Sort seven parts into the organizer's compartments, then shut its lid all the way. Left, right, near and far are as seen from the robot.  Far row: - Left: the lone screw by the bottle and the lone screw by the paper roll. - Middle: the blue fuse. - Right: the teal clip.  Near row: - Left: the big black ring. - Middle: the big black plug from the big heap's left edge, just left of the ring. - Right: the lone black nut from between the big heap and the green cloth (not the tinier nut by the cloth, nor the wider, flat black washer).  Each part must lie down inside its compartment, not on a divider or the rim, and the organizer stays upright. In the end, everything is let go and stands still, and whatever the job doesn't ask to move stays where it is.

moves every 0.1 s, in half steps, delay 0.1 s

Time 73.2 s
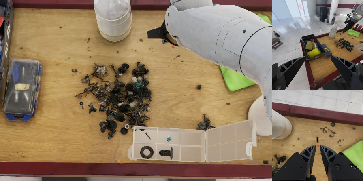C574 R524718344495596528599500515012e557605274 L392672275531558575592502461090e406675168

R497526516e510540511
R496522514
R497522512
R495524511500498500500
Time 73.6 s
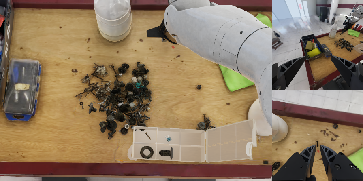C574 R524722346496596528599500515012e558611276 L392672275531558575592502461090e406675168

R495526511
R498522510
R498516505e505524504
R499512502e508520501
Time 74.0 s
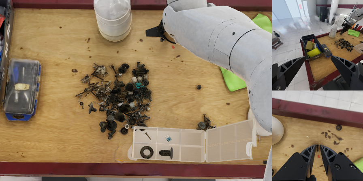C574 R523727348496596528599500516012e556615277 L392672275531558575592502461090e406675168

R497506501
hold
R501502498498498499487
R501502498498498499487
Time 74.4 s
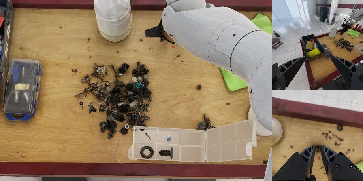C574 R523728349495596528599500516007e557617277 L392672275531558575592502461090e406675168

hold
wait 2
R500490496
R500478491
R502470495
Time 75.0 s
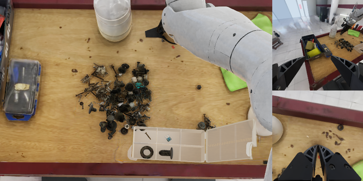C574 R523727348495596527599500517002e557617277 L392672275531558575592502461090e406675168

R505470493
R505472489
R503470488
R502468490
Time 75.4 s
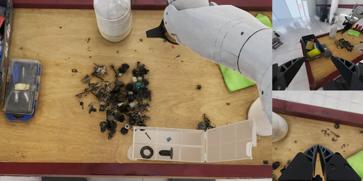C574 R524722346495596526599500517002e560612276 L392672275531558575592502461090e406675168

R502470490e526484490
R502470490e528486491
R501470487
R502470490
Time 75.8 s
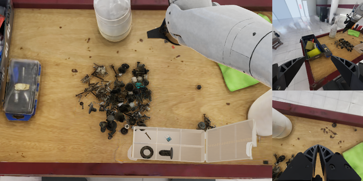C574 R524716343495596527599500517002e563608274 L392672275531558575592502461090e406675168

R502482495
R500492500
R502496501
R501496503
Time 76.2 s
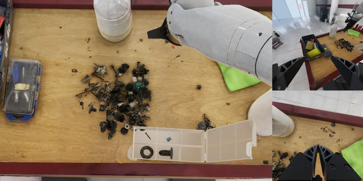C574 R524714342495596527599500517002e565606273 L392672275531558575592502461090e406675168

R501496503
R501496503
R501496503
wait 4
R493498495500496500498e498494499
R473496477503486499498e493484497
R446498450503470497498e482470492
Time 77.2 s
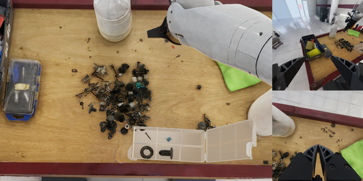C574 R522713341495596528598500521002e563604272 L392672275531558575592502461090e406675168

R425500421502456496498e472458490
R424502395500448496498e467450486
R433506370498444495498e463444479
R451510352494442493498e461444474
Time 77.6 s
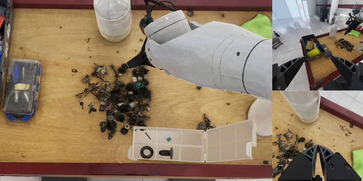C574 R508712325488596527587497549002e559596270 L392672275531558575592502461090e406675168

R472514344491442492498e462446472
R493516346489448491498e465452471
R508514362486458492498e468460473
R517510392488468493498e475470478
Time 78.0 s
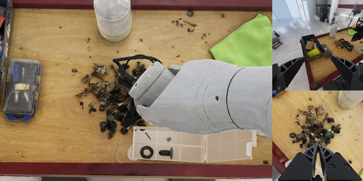C574 R503714294484597515561498579002e552586264 L392672275531558575592502461090e406675168

R516506433493482495498e484482486
R508504471496492498498e493492495
R504502491
hold
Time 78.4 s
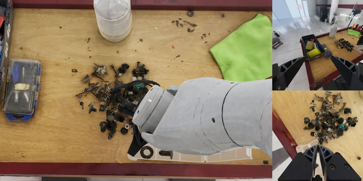C574 R505715283485598509552500586002e549583262 L392672275531558575592502461090e406675168

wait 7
R497512497
R497522492
R498528490
R498528490
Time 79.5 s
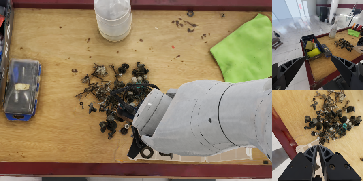C574 R504718282485598509551500586002e548584263 L392672275531558575592502461090e406675168

R498520495
R500520500
R500524504
R502526501
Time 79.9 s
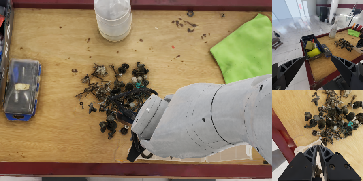C574 R504723280485598509551500586002e546588266 L392672275531558575592502461090e406675168

R499514502500502500514
R499504502500502500511
R500500504501500498507
hold
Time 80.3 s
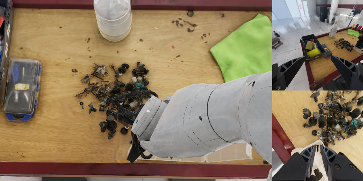C574 R504725280485598509551500586012e546589267 L392672275531558575592502461090e406675168

hold
hold
R499488502
R499476502
R498470499
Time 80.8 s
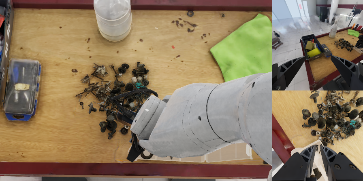C574 R504723281486599509552500586012e546588266 L392672275531558575592502461090e406675168

R499470502
R498472505
R499472508
R499472508
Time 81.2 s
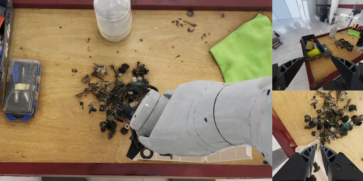C574 R504718282486599509551500586012e547584263 L392672275531558575592502461090e406675168

R499472508
R498482505
R498492504
hold
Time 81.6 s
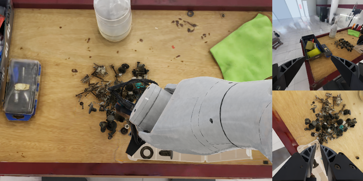C574 R504714283486599509551500586012e549582261 L392672275531558575592502461090e406675168

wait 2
R494500508501500503500e502500501
R482500531505494509500e496506505
R469502561508486517500e491512511
R466502583511478520500e483518514
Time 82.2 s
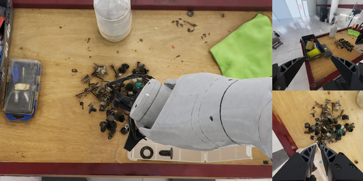C574 R500713289478597511546501589012e548583262 L392672275531558575592502461090e406675168

R470502594512468518500e479522519
R481502594511458514500e476526520
R496502583509452508500e474528519
R516504568506446501500e474528519
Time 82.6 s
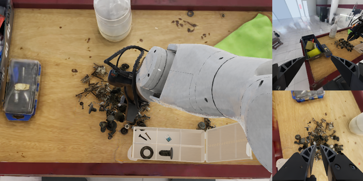C574 R494713307463593508517498599012e544587265 L392672275531558575592502461090e406675168

R536506553503444493500e475528517
R551506542502448486500e478526515
R558506532499456482500e482522512
R552504521498466484500e485518509
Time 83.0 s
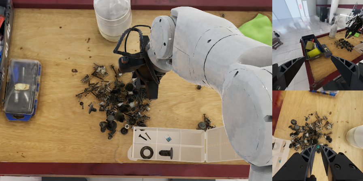C574 R503714315470595495478498597012e540592268 L392672275531558575592502461090e406675168

R534502513500480489500e489510504
R513502506500492496500e495504502
hold
hold
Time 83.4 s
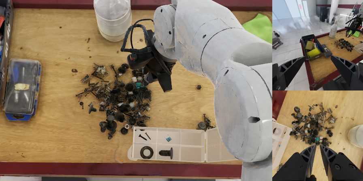C574 R507714317475597492469500595012e538594269 L392672275531558575592502461090e406675168

hold
hold
R495510496
R487520494
R484524493
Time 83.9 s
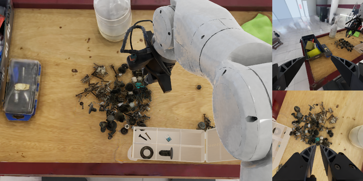C574 R507716316475597492469500595012e537595270 L392672275531558575592502461090e406675168

R481524494
R481522494
R481520494
R485522495
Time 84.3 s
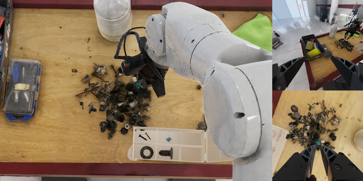C574 R504720315475597492469500595012e535598271 L392672275531558575592502461090e406675168

R488526497
R490528498
R492524499
R496516500
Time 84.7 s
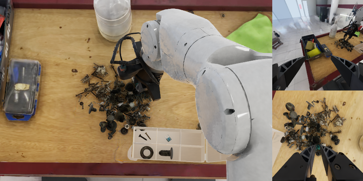C574 R502725314475597492468500595012e534601272 L392672275531558575592502461090e406675168

R497510501
R499506502500502500487
R501502503500500500487
hold
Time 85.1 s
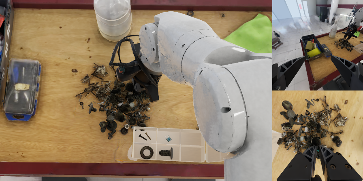C574 R501727314475596492469500595003e534602273 L392672275531558575592502461090e406675168

hold
hold
R500488500
R500476500
R500474500
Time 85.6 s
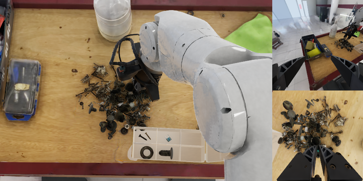C574 R501726315475597492468500595003e534602273 L392672275531558575592502461090e406675168

R504476500
R513476501
R515474505
R515476505
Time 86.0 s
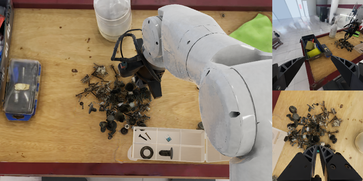C574 R503720315475596492468500595003e535598271 L392672275531558575592502461090e406675168

R515476505
R515474505e520484494
R517474505
R512478503
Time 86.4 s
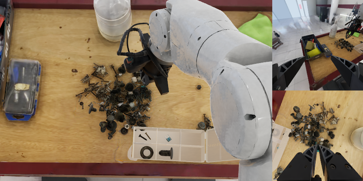C574 R507715316475597492468500595003e538595270 L392672275531558575592502461090e406675168

R506488501
R503496499
hold
hold
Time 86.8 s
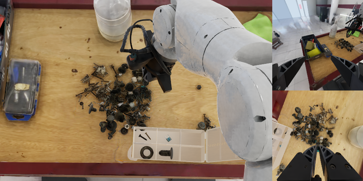C574 R507713317475597492468500595003e539593269 L392672275531558575592502461090e406675168

R504500495501502498497e502494496
R512502483501508498497e503486493
R523506468502514496497e508478486
R537508451501520494497e511470481
R546508435500522491497e513464475
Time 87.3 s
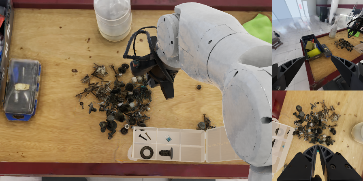C574 R512715311477597495478500597003e541589266 L392672275531558575592502461090e406675168

R555508424500524489497e515460472
R559506415500524489497e516460468
R564504408499522487497e516460468
R561500411500520485497e516464468
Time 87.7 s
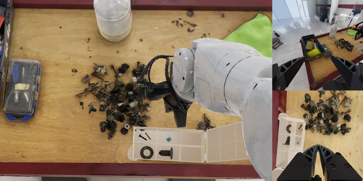C574 R524716294485599499495500600003e543582261 L392672275531558575592502461090e406675168

R551498420499516487497e515470472
R540498434500512491497e510478478
R525498458501508494497e506486485
R512498483e502494495
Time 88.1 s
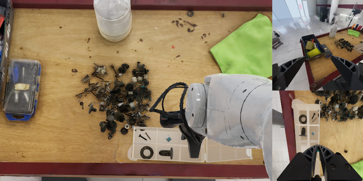C574 R532716282492600501503500600003e545577256 L392672275531558575592502461090e406675168

hold
hold
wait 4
R502512496
R503522493
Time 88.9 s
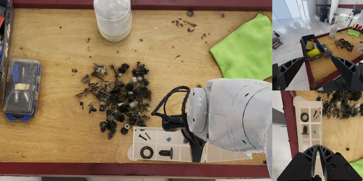C574 R533716281493600501504499600003e546577256 L392672275531558575592502461090e406675168

R506528487
R506528487
R504520491
R502520495
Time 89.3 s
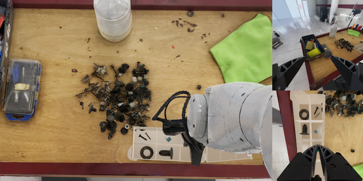C574 R534721280493600501505499600003e546580259 L392672275531558575592502461090e406675168

R500526500
R502526501
R502514501498500499514
R501504503500500500510
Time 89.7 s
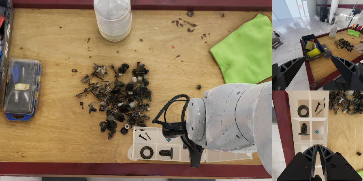C574 R534725279493600501505500600005e545583262 L392672275531558575592502461090e406675168

R501500503500500500506
hold
hold
hold
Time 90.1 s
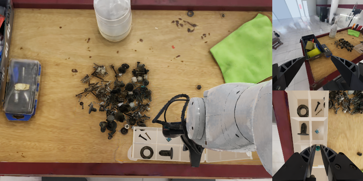C574 R534725279493600500505500600013e545582262 L392672275531558575592502461090e406675168

R499488502
R500476500
R500470500
R499482497
R498484499500500500508
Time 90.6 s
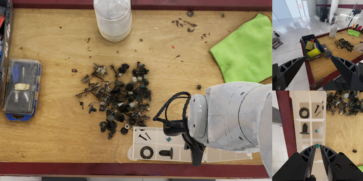C574 R534721280493600501505500600013e546580259 L392672275531558575592502461090e406675168

R500476500500500500508
R498470504500500500505
R499470502
R499474502
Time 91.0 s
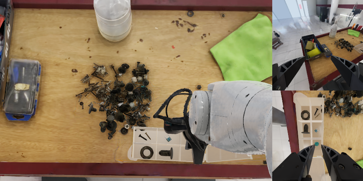C574 R534715280494600500504500600021e546576256 L392672275531558575592502461090e406675168

R500486500
R500496500
hold
hold
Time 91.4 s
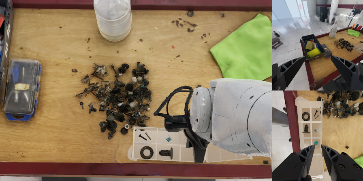C574 R534714280493600500505500600021e546575254 L392672275531558575592502461090e406675168

hold
R500500509e503502503
R504504535500502504500e501512512
R511506570501502507500e500522526
R525508596e498532534
R535506609501498503500e497538538
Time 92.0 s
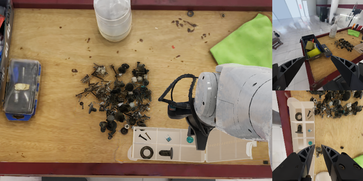C574 R535714290490600500505501600021e547578257 L392672275531558575592502461090e406675168

R540504607e495540537
R547502597503496499500e496538533
R540500574503494499500e498532525
R528500545501496498500e498520514
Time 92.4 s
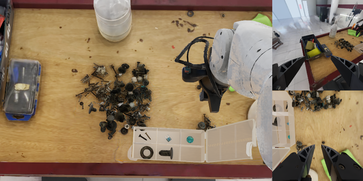C574 R543715309489599500502500600021e546585264 L392672275531558575592502461090e406675168

R512500518e498508505
R502500505
hold
hold
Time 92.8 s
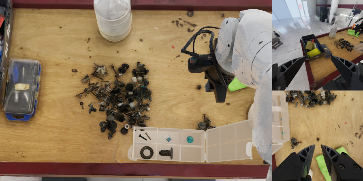C574 R546715313489599500501500600021e546588266 L392672275531558575592502461090e406675168

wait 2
R496512500500498500500
R491522500500496500500
R487526501500494500500
R484526502
R484526502502496501500
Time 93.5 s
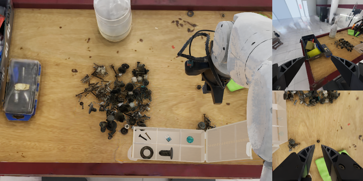C574 R544719313490599499498501600021e545590267 L392672275531558575592502461090e406675168

R488520501
R491520500500496500500
R492524503
R490528502
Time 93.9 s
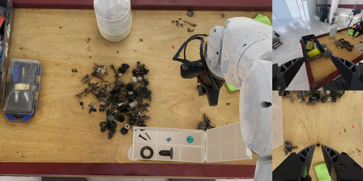C574 R542724313490599499496500600021e544593269 L392672275531558575592502461090e406675168

R493520501
R496512500
R497510503
R497506501500500500478
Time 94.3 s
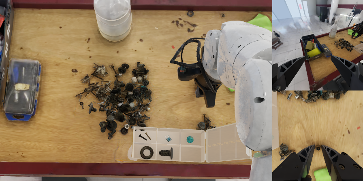C574 R542727313490599499496500600021e544596271 L392672275531558575592502461090e406675168

R497502501500500500478
R497500501500500500490
R497500501500500500490
R498500499500500500490
R500488500
R502476501
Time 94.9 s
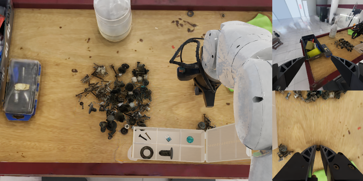C574 R541727313490599499495500600010e543596271 L392672275531558575592502461090e406675168

R502474501
R507476499
R510474498
R513472499
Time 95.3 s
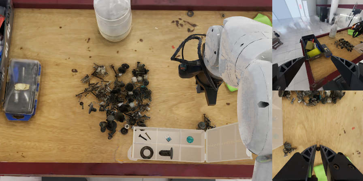C574 R542722314490599499495500600010e544593269 L392672275531558575592502461090e406675168

R513472499
R512472499
R512472499
R513472499
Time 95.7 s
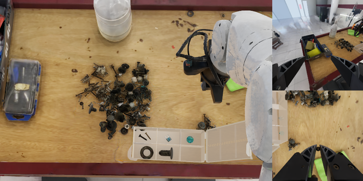C574 R544717314490599499495500600010e545589267 L392672275531558575592502461090e406675168

R511480500
R504490500
R502498496
hold
